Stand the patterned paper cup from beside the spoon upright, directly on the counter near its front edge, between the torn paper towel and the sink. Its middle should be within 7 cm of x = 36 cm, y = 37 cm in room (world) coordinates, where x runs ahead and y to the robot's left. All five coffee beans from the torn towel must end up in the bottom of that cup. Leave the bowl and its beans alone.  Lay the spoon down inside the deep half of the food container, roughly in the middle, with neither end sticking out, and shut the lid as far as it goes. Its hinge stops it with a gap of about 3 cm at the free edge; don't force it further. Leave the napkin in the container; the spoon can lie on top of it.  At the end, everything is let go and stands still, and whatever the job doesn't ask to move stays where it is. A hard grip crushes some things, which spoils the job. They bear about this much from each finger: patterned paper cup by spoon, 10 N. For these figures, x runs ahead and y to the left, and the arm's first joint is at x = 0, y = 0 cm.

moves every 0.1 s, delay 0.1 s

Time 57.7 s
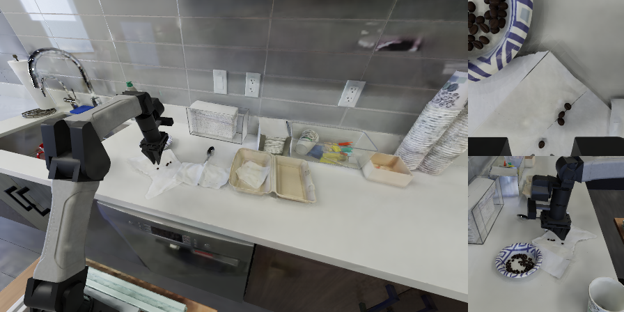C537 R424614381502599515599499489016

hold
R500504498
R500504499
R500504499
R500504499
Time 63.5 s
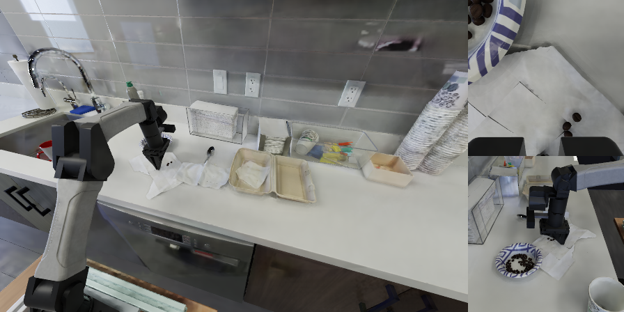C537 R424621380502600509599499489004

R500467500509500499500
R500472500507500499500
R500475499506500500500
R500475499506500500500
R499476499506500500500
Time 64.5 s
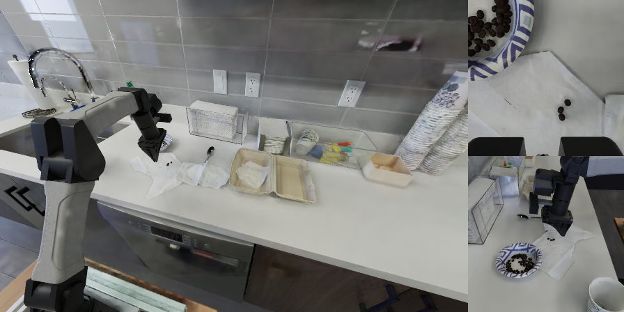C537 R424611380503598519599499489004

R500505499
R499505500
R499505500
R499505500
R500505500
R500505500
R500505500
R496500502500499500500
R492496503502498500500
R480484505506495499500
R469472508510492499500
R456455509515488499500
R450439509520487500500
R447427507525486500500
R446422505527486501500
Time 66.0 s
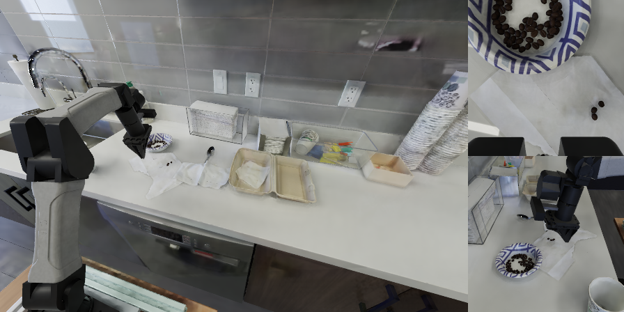C537 R410606381501597524600499502004

R441430504525485502500
R437441505523484503500
R432458505518483503500
R430469503515482503500
R429478501512482503500
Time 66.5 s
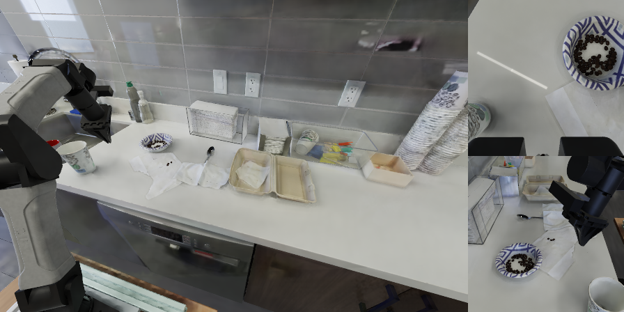C537 R385588380491590542597499525004

R428487501510482504500
R435495501508484503500
R441502502506486502500
R457504504505490502500
R469500506505493502500
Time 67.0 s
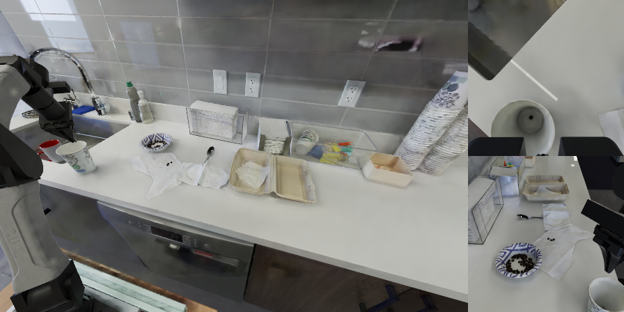C537 R359587375479588543589499546004

R482495508506496502500
R489494510506498502500
R492494510505498502500
R492495509505498502500
R492495509505498502500
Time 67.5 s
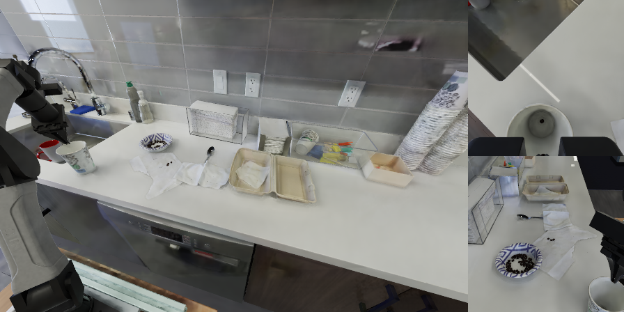C537 R355587375478587543587499549004

R492495509505498502500
R493496508504498502500
R495497506503499501500
R497498504
R498499501
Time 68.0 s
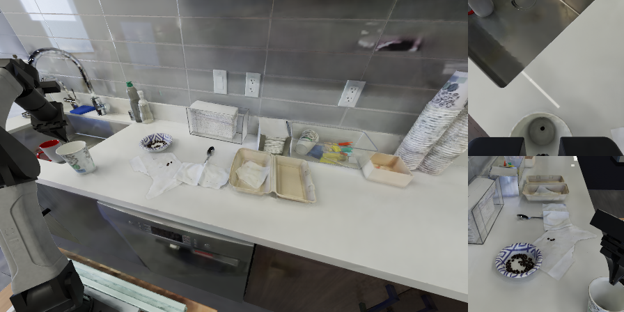C537 R353586377476585546587498549004

hold
hold
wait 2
R501505500498500499500
R501510501497500499500
R500523501494500497500
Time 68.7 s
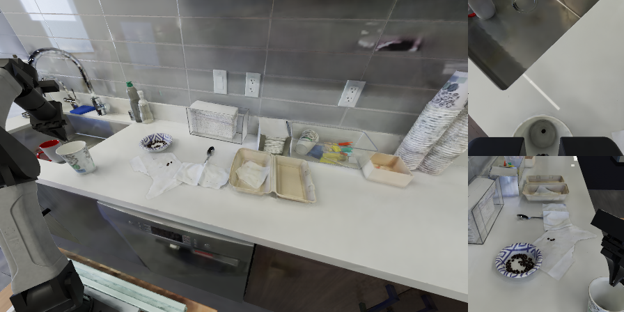C537 R352586377475585547587498550004

R501533501491500495500
R501541500489500494500
R502543499488500493500
R503535497489500494500
R505527495491500495500
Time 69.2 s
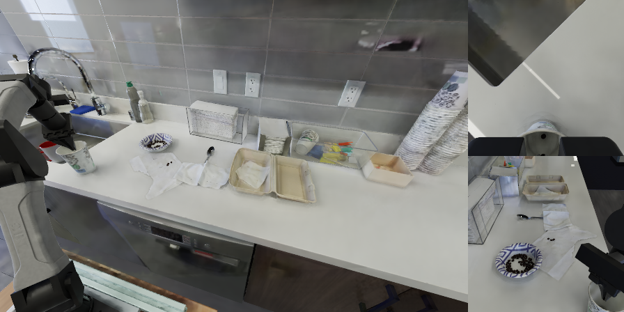C537 R351599380480590538587498550004

R505518493492500496500
R506514491493500496500
R506510491494501497514
R506507491495501497512
R506505491495501497508
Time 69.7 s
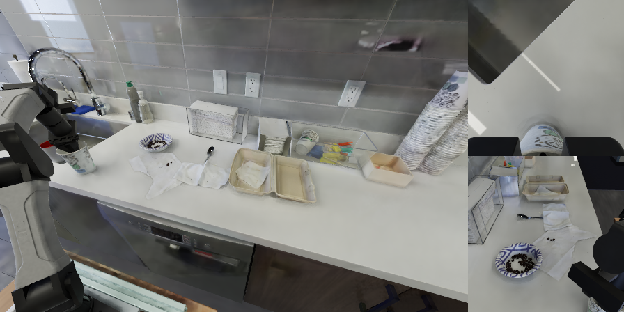C537 R351605380482592534586498550013

R506505491495500497500
R506505491495500498500
R506504491496500498500
R505504492496500498500
R505503494497501498500
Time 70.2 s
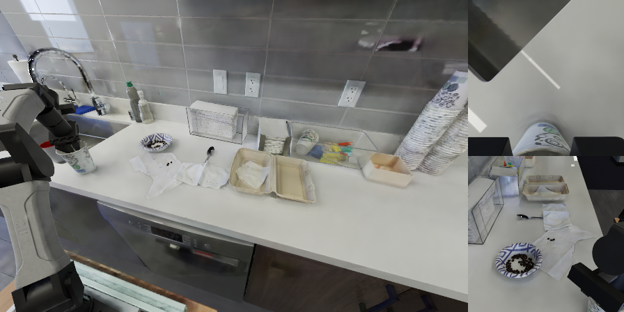C537 R351606379483593532586498550015

R504503495
R502502497
R501502499
hold
hold
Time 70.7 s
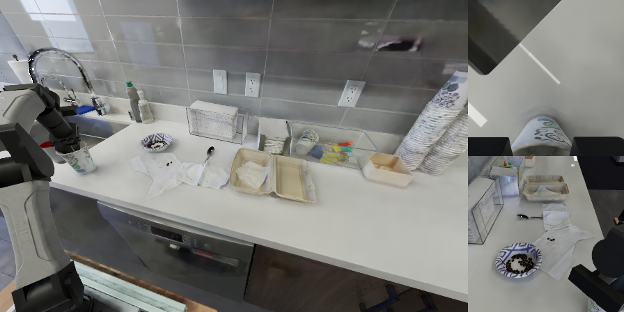C537 R352607378485594530586498550015

hold
R500493501502500502500
R500487501503500502500
R500470500508500505500
R500452501512500507500
R501434499517500510500
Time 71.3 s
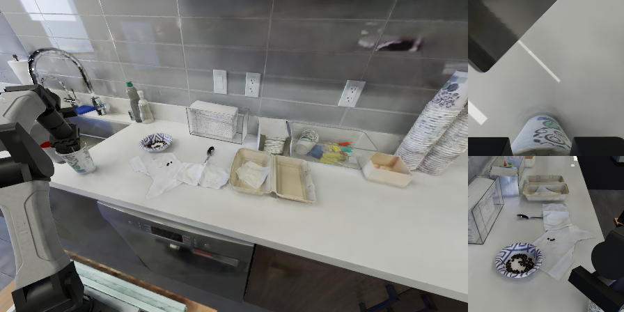C537 R353607377485595529586498550015

R501419500521500512500
R515424505520503511500
R528437513518506509500
R546464523512509504500
R560484530507512501500
